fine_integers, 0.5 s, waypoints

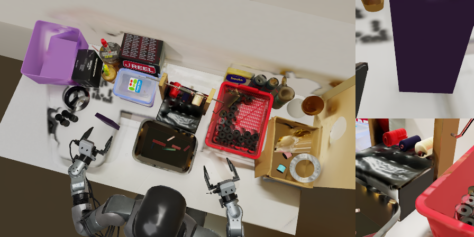R 238 -112 171, 78 63 -5, 63 -78 0, 81. L 201 348 91, 96 -9 -27, -10 -100 -1, 80. Camera 150 0 1237, 18 7 -98, 34 -94 0
23826,-11186,17113,-18800,-6617,-17869,8122,20126,34763,9050,24545,-1262,18660,8028

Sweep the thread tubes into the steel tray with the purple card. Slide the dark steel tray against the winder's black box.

23836,-11189,17115,-18800,-6601,-17871,8180,19664,34933,9446,24409,-1205,18744,8136
